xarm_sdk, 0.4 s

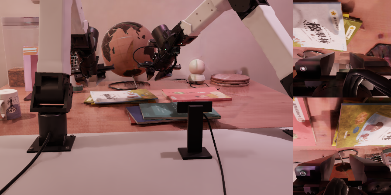R 495 27 79, 66 29 -69, -30 95 11, 30. L 455 251 71, 70 -3 -71, -7 99 -11, 30. Camera -699 153 296, 97 -8 -24, -9 -100 0
right.set_servo_cartesian([495.3, 27.2, 78.8, 170.6, 45.7, -169.4])
right.set_gripper_position(289)
left.set_servo_cartesian([454.5, 250.6, 70.9, -171.4, 43.7, -169.7])
left.set_gripper_position(292)

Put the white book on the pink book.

right.set_servo_cartesian([498.5, 27.2, 42.2, 170.7, 44.2, -169.3])
right.set_gripper_position(281)
left.set_servo_cartesian([459.4, 250.9, 43.5, -171.0, 44.8, -169.4])
left.set_gripper_position(280)
